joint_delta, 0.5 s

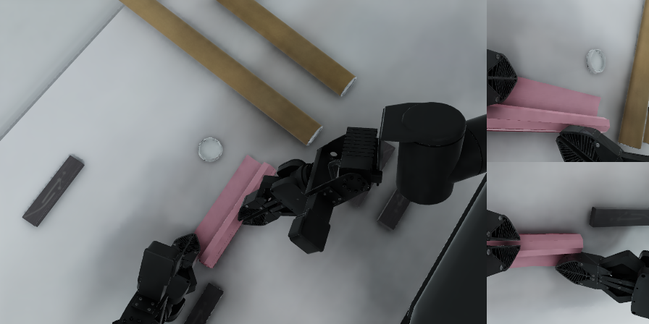R joints 6 -43 47 -131 40 33 41, 289 -17 48, 34 54 -77, 88 10 46, 7. L joints 6 42 -28 -116 2 32 -39, 330 81 18, 25 -67 -70, -94 -34 0, 0. Camera 194 96 844, 19 -22 -96, -76 -66 0

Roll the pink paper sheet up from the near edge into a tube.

R341564563483588708817555 L524530538415525559494512
